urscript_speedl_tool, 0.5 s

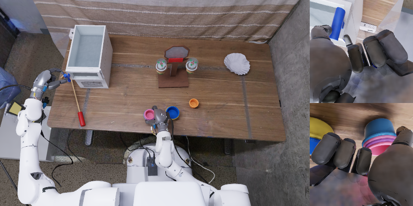R -10 1183 391, -37 90 21, -50 0 -87, 74, tips -59 -123 234, -61 -211 235, -22 -142 136, 2 -144 130, 17 -149 127. L -479 978 550, 53 75 40, -60 0 80, 28, tips -72 151 214, -71 188 216, -40 149 120, -16 154 117, 1 158 112. Camera 1221, 1 93 38, 100 -1 0

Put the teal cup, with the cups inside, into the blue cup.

speedl(in_tool([-0.003, -0.025, -0.091, 0.00, -0.01, 0.00]), a=5) # right
rq_move(106) # right
set_thumb([0.000, 0.000, 0.000]) # right
set_index([0.000, 0.000, 0.000]) # right
set_middle([0.000, 0.000, 0.000]) # right
set_ring([0.000, 0.000, 0.000]) # right
set_little([0.000, 0.000, 0.000]) # right
speedl(in_tool([-0.030, -0.005, -0.050, 0.00, 0.00, 0.00]), a=5) # left
rq_move(181) # left
set_thumb([0.000, 0.000, 0.000]) # left
set_index([0.000, 0.000, 0.000]) # left
set_middle([0.000, 0.000, 0.000]) # left
set_ring([0.000, 0.000, 0.000]) # left
set_little([0.000, 0.000, 0.000]) # left
